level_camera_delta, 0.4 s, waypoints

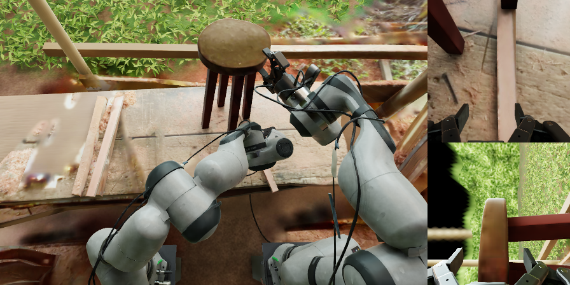R 171 669 611, -53 -1 85, -1 100 0, 89. L 224 1139 458, -10 94 33, 95 -1 30, 70. Camera 1206, 1 91 41, 100 -1 0

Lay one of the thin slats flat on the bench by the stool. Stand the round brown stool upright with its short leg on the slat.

R535488439500499499499 L500502500500500500499
